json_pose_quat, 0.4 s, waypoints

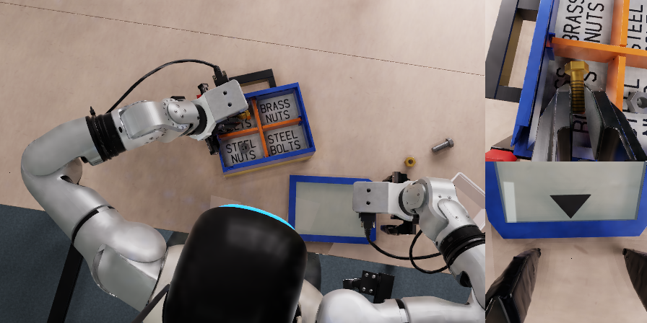R 215 -209 12, -4 15 -99, 97 23 0, 67. L 278 90 57, 41 -51 -76, -77 -63 1, 10. Camera 56 7 920, 17 6 -98, 30 -95 0
{"right": {"position": [0.215, -0.209, 0.012], "rotation": [0.061, -0.618, -0.783, -0.046], "gripper": 0.067}, "left": {"position": [0.278, 0.090, 0.057], "rotation": [0.156, 0.847, -0.399, 0.313], "gripper": 0.010}}

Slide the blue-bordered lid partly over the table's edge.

{"right": {"position": [0.207, -0.183, 0.011], "rotation": [0.074, -0.591, -0.802, -0.045]}, "left": {"rotation": [0.150, 0.848, -0.400, 0.314], "gripper": 0.000}}
